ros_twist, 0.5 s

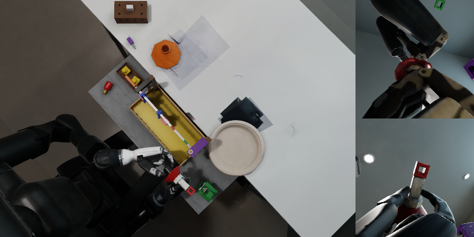R 374 -167 203, 29 12 95, 95 -15 -27, 17, tips -10 89 177, -15 128 188, -23 87 125, -40 84 125, -57 84 116. L 365 -112 190, 24 -90 37, 95 13 -30, 27, tips 21 95 169, 22 148 174, 26 104 118, 46 107 114, 62 108 107. Camera 437 -63 1102, 6 8 -100, 80 -61 0

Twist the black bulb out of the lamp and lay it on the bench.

right_twist: {linear: {x: -0.001, y: 0.000, z: -0.004}, angular: {x: 0.00, y: 0.01, z: 0.00}}
right_gripper: {position: 0.000}
right_thumb: {thumb_x: 0.000, thumb_y: 0.000, thumb_z: 0.000}
right_index: {index_x: 0.000, index_y: 0.000, index_z: 0.000}
right_middle: {middle_x: 0.000, middle_y: 0.000, middle_z: 0.000}
right_ring: {ring_x: 0.000, ring_y: 0.000, ring_z: 0.000}
right_little: {little_x: 0.000, little_y: 0.000, little_z: 0.000}
left_twist: {linear: {x: 0.002, y: 0.002, z: 0.001}, angular: {x: -0.11, y: 0.59, z: -0.12}}
left_gripper: {position: 0.000}
left_thumb: {thumb_x: 0.000, thumb_y: 0.000, thumb_z: 0.000}
left_index: {index_x: 0.000, index_y: 0.000, index_z: 0.000}
left_middle: {middle_x: 0.000, middle_y: 0.000, middle_z: 0.000}
left_ring: {ring_x: 0.000, ring_y: 0.000, ring_z: 0.000}
left_little: {little_x: 0.000, little_y: 0.000, little_z: 0.000}
